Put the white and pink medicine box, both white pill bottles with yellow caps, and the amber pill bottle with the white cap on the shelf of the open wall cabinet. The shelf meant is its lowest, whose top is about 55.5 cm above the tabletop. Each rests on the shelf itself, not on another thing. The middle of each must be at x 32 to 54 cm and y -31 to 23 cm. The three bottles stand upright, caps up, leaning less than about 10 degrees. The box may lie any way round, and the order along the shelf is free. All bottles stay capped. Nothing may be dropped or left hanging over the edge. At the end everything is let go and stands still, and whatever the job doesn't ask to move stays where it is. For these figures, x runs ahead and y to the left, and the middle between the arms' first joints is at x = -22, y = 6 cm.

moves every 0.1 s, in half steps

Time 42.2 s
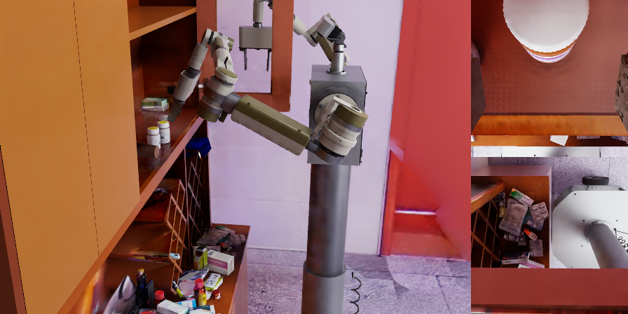C519 R521604815499600503599502486084 L443625706460591506513499599058

L569452488500500500512
L569452490
L569452490
L563458491
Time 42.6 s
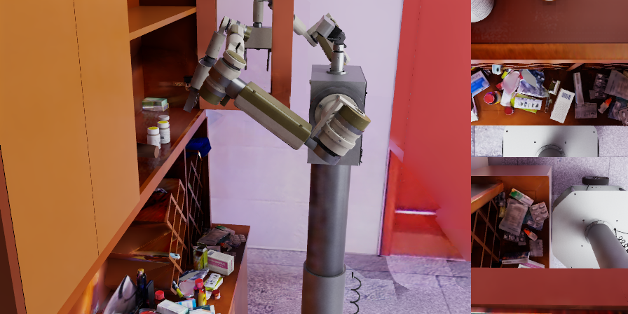C519 R521604815499600503599502486084 L460615704460592506513499599070

L557462492
L531478494
L508494497
hold
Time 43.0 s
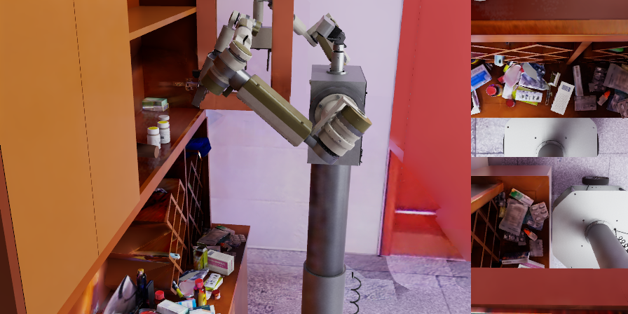C519 R521604815499600503599502486084 L465611703460591506513499599070

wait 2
L498512500
L490544497496500501500
L485586494492500501500
L487624496492500501500
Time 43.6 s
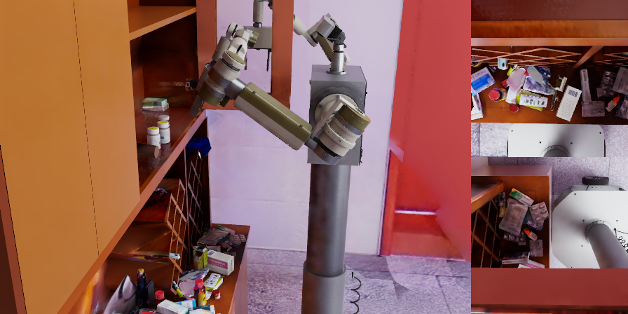C519 R521604815499600503599502486084 L462623702458591503512502599070

L498648498494502499500
L513660504496504499500
L529660508498506498500
L546648514502506498500
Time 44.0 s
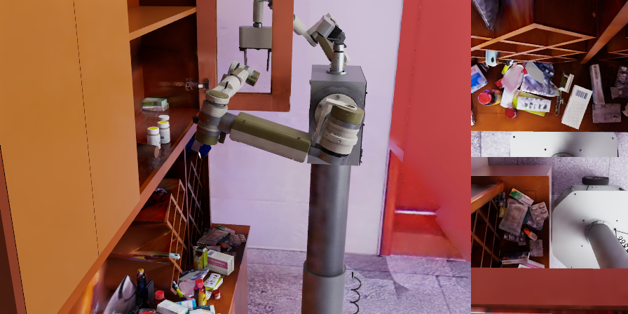C519 R521604815499600503599502486084 L465655703458591502515505599070

L557630516506506497500
L559604516508506497500
L552576513506504497500
L534544509504504497500
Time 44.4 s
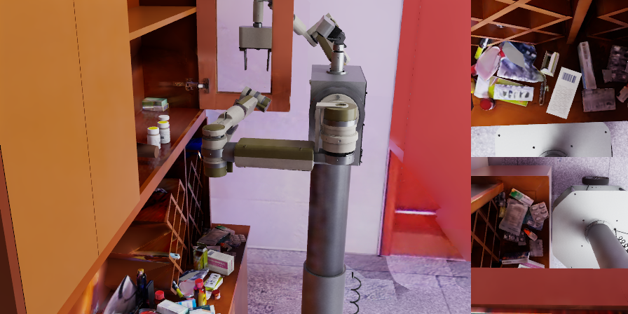C519 R521604815499600503599502486084 L476674706459591507518500598070

L515516504
L504502499
hold
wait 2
L497508505
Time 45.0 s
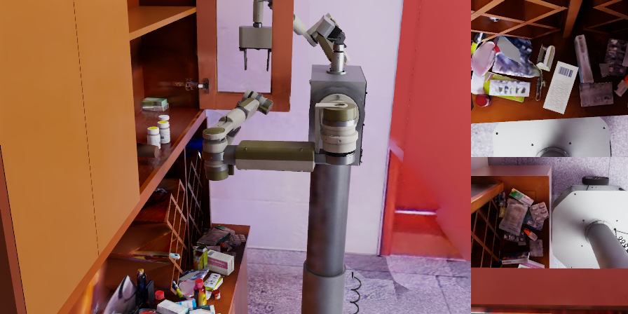C519 R521604815499600503599502486084 L477675707460591508519500598070

L488532518504502497500
L480566531507506495500
L473598536509510495500
L473628536507512495500
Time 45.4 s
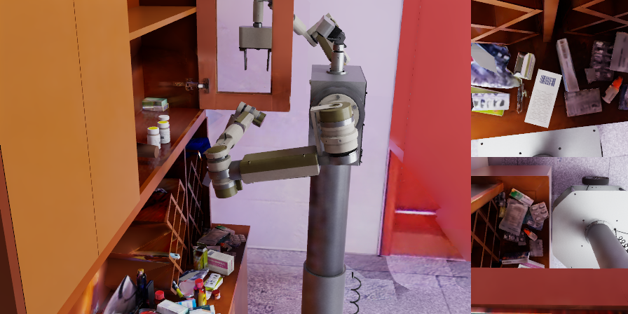C519 R521604815499600503599502486084 L472691714462591516525494597070

L479654525506512497500
L492672513502514500500
L508684499498516500500
L528682486494518501500
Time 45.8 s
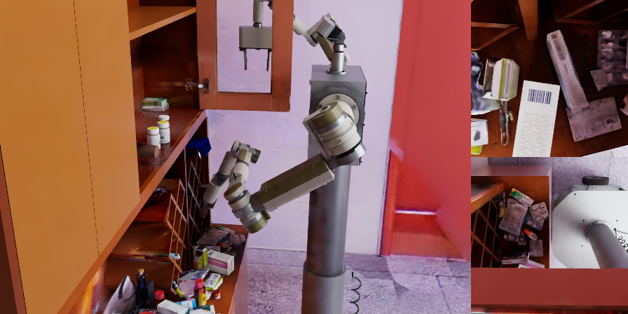C519 R521604815499600503599502486084 L470726717464591521537493593070

L543670478492520503500
L553646476490518503500
L551612477490514501500
L534566485496510499500
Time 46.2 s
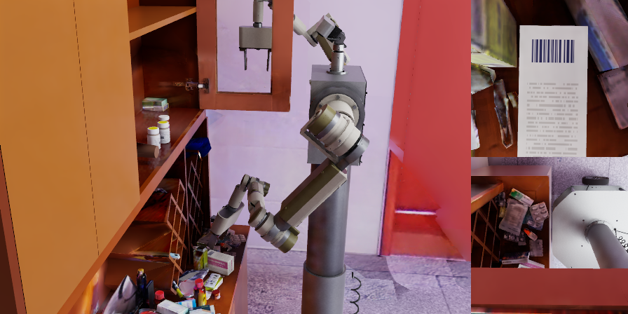C519 R521604815499600503599502486084 L479753712464591520548500588070

L515526494
L504504499
hold
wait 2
L502512498500500502495
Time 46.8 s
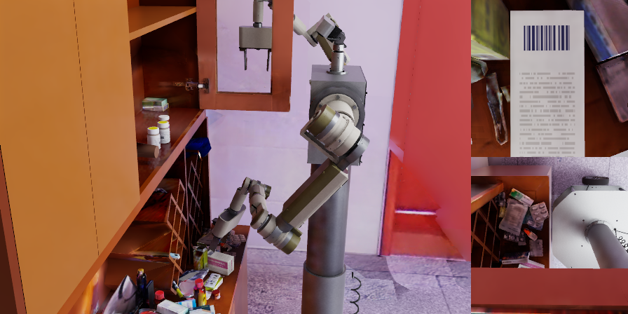C519 R521604815499600503599502486084 L480755712465591520549499587070

L504522497500498502495
L505528495
L503526495
L503526495
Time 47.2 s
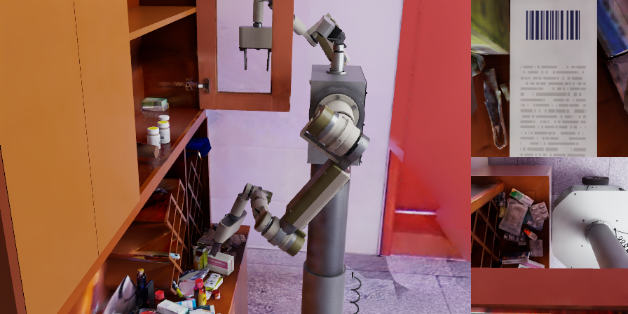C519 R521604815499600503599502486084 L480760711464591520548500588066

L505528495
L504526497
L502526500
L500526500500500498495
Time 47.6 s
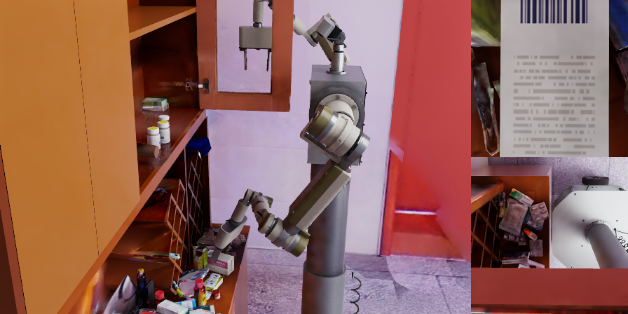C519 R521604815499600503599502486084 L481766710464591520548500588065

L500526500500500498495
L500526500498500500494
L502524500498500500494
L502514502500500500494
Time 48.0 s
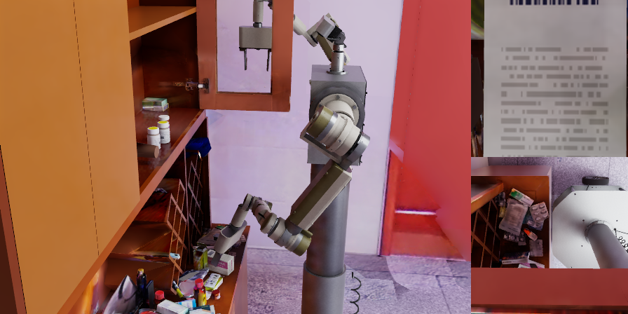C519 R521604815499600503599502486084 L481771710464591519548500588058

L500510500500500500494
L500512500500500500495
L500508500500500500494
L502502500500500500494
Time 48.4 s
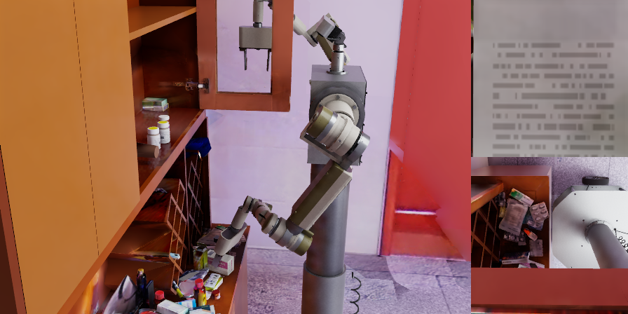C519 R521604815499600503599502486084 L481772710464591519548500588051

L500500500500500500494
L500500500500500500494
L500500500500500500494
L500500500500500500494
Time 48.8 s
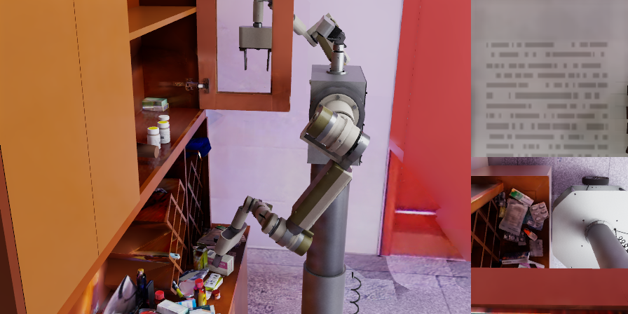C519 R521604815499600503599502486084 L481773710464591519548500588045

L500500500500500500494
L500500500500500500494
L500500500500500500494
L500500500500500500495
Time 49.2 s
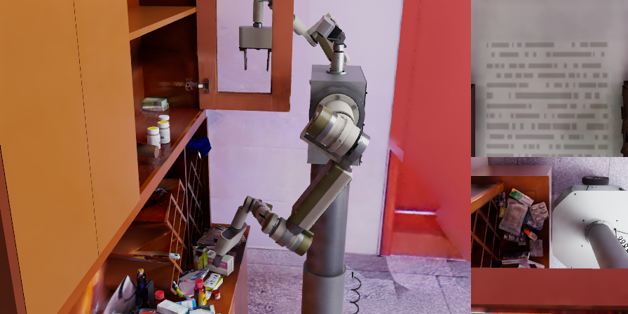C519 R521604815499600503599502486084 L481773710464591519548500588042

L500500500500500500507
L500488500
L500476500
L500460502
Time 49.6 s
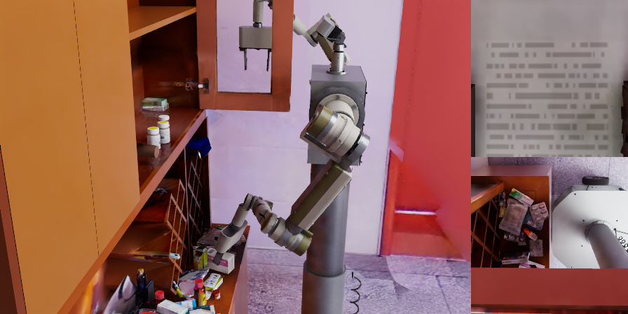C519 R521604815499600503599502486084 L482770710465591519548500588042

L500446500
L498464500
L498490500
hold
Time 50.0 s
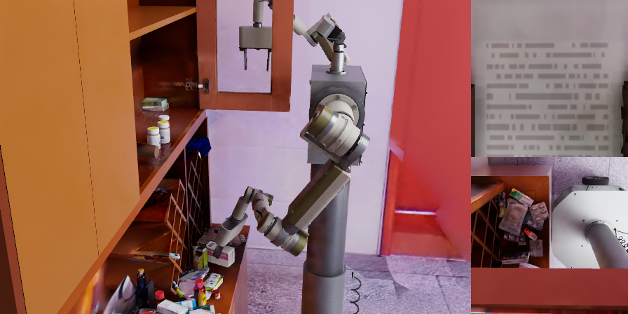C519 R521604815499600503599502486084 L482763711465591520548500587043

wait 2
L500474502
L500448502
L499418506502498500500
L499400506502496500500
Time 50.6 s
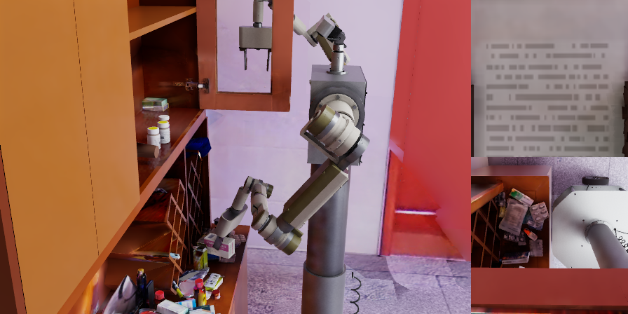C519 R521604815499600503599502486084 L482751711465592519547500588043

L497394510500496502500
L498394512500496502500
L499394518502496502500
L499392522500496500500
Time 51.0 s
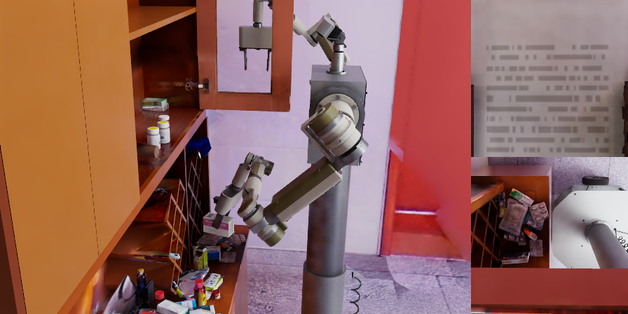C519 R521604815499600503599502486084 L481729712464592517543500590043

L500392526500496500500
L498392529
L500394526500496502500
L497394525
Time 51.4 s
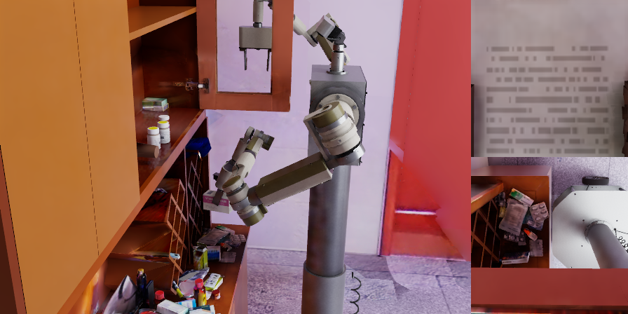C519 R521604815499600503599502486084 L481707718463592516540500592043

L497390523502496502500
L494390517502494502500
L492390513
L489390512500496502500
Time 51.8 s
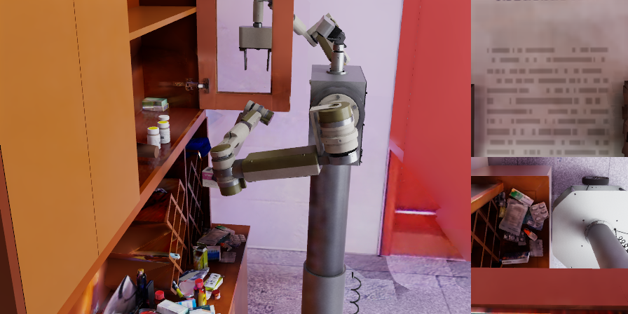C519 R521604815499600503599502486084 L481685721463592515536499593043

L487390508498494502500
L489390506498496502500
L486390504500496502500
L484390502500494502500
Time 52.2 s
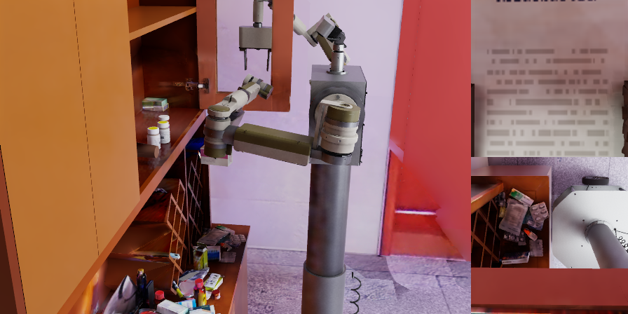C519 R521604815499600503599502486084 L480665722463592514534500594043

L482390502500494502500
L482390502500494502500
L478392503
L474392504
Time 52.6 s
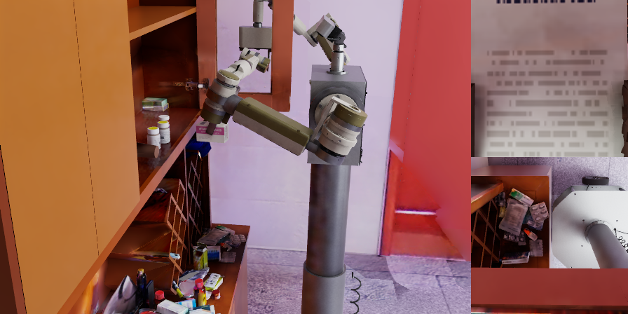C519 R521604815499600503599502486084 L476643722462592512530500595043

L458400506
L445408508
L441426508
L441438510
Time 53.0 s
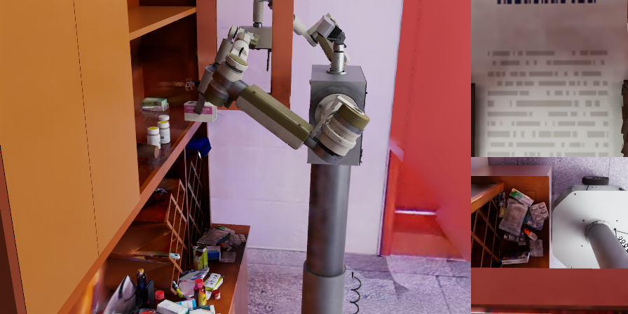C519 R521604815499600503599502486084 L466624724461591512530500595043

L467468507
L492492501
hold
hold
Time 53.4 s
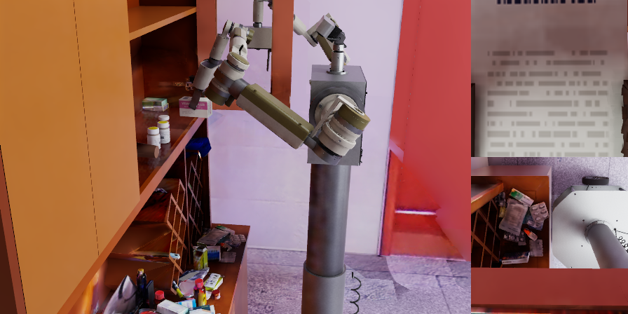C519 R521604815499600503599502486084 L461620724461591512530500595043

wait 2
L487502506
L454512518502502500500
L419528525
L396544523
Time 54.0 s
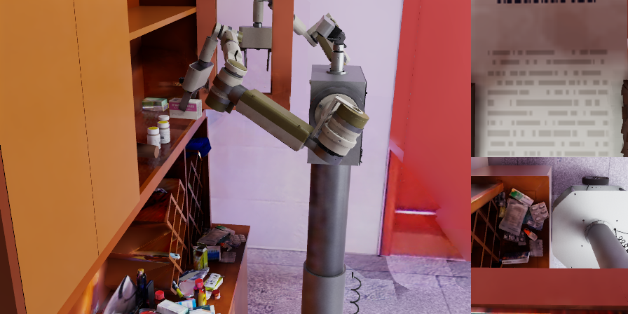C519 R521604815499600503599502486084 L449623728461591513531499595043

L393554513
L411556502
L445540496498498500500
L479518497
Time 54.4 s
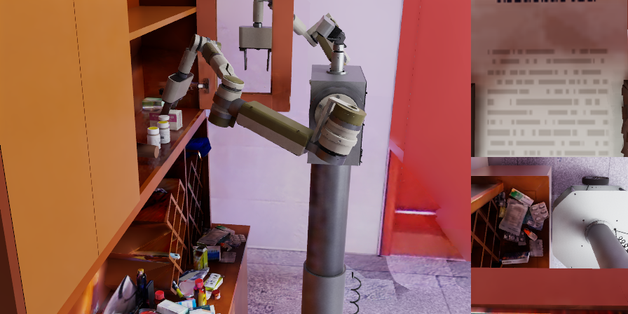C519 R521604815499600503599502486084 L433632728461591513530500595043

L496504501
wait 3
L500502500
L500504500
L500504500
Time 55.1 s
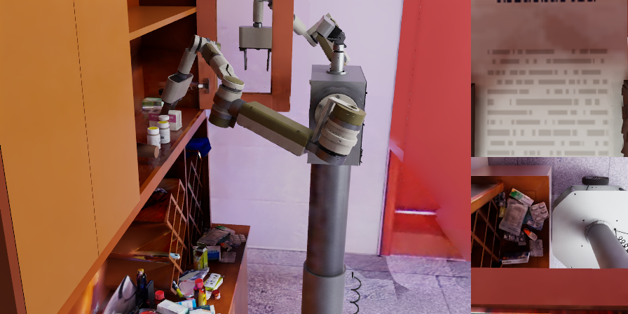C519 R521604815499600503599502486084 L433633728461591512530500595043

L500504500
L500506500
L500506500
L500506500
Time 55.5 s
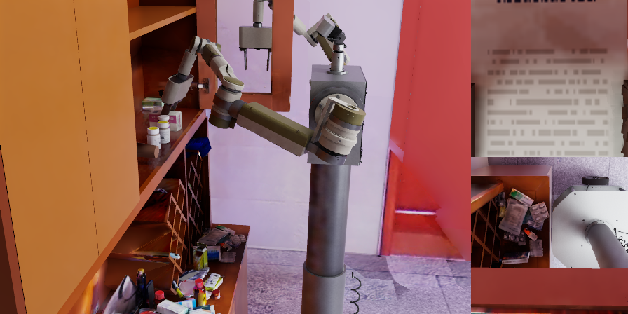C519 R521604815499600503599502486084 L433634728461591512530500595043

L500506500
L500500500
L500500500
hold
hold
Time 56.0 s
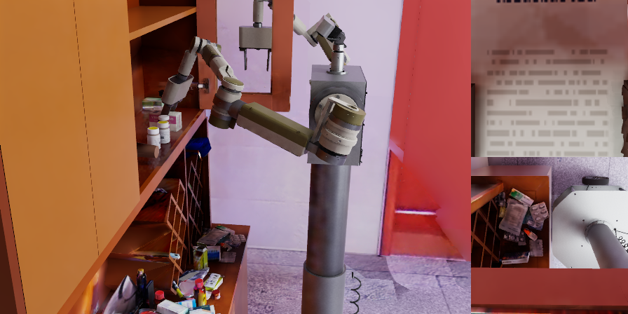C519 R521604815499600503599502486084 L433634728460591512530500595043

L500500500500500500524
L500500500500500500524
L512490496500500500508
L521478493
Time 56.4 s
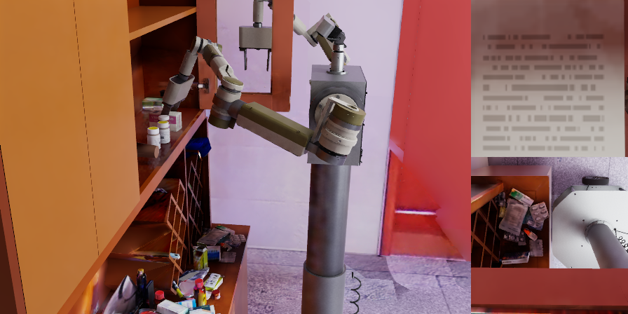C519 R521604815499600503599502486084 L434634728461591512530500595066

L546458483
L571444476
L579440473
L577442473
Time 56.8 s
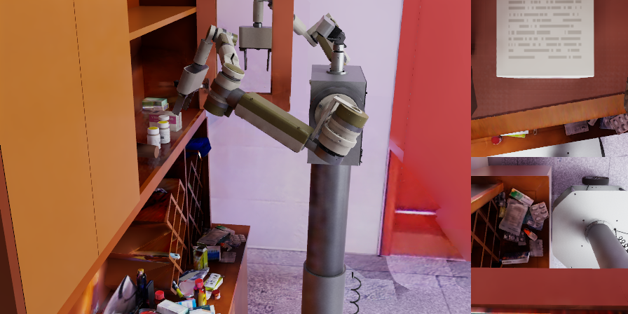C519 R521604815499600503599502486084 L450623724461591512530500595066

L579442471
L579442471
L567450476
L556460480
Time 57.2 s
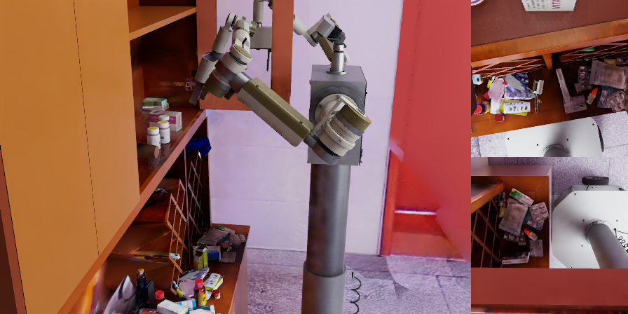C519 R521604815499600503599502486084 L465612718461591513531500595066

L531478488
L508492497
hold
hold
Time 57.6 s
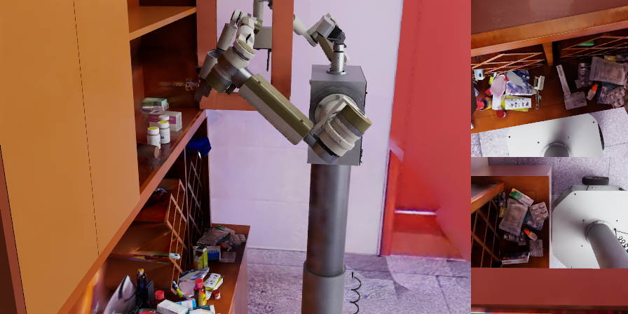C519 R521604815499600503599502486084 L468610717461591513531500595066

hold
hold
hold
hold
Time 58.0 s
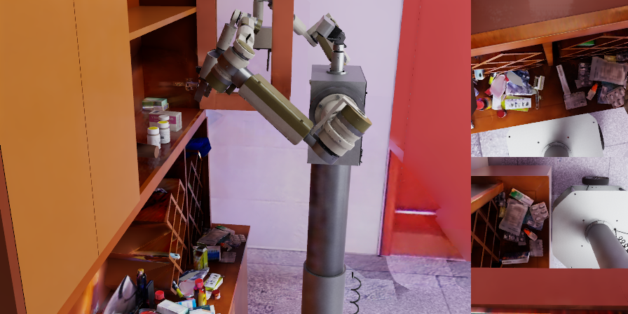C519 R521604815499600503599502486084 L468610717461591513531500595066

hold
hold
hold
hold
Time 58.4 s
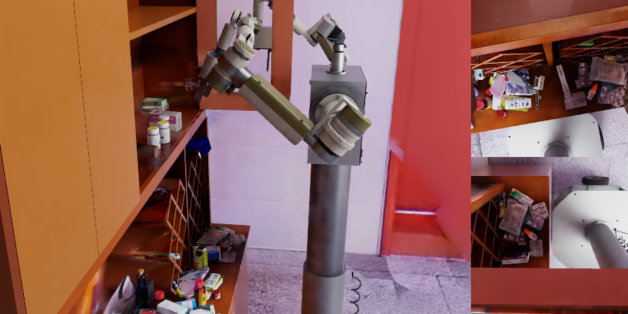C519 R521604815499600503599502486084 L468610717461591513531500595066

hold
hold
hold
hold
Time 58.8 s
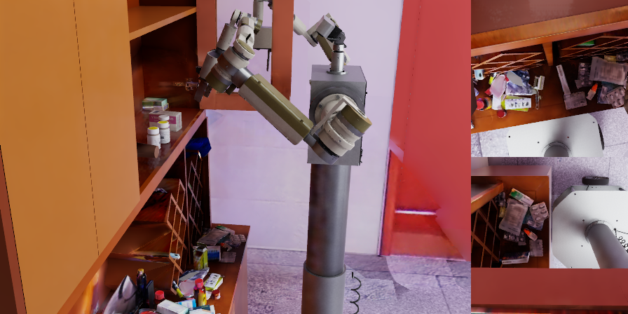C519 R521604815499600503599502486084 L468610717461591513531500595066

done
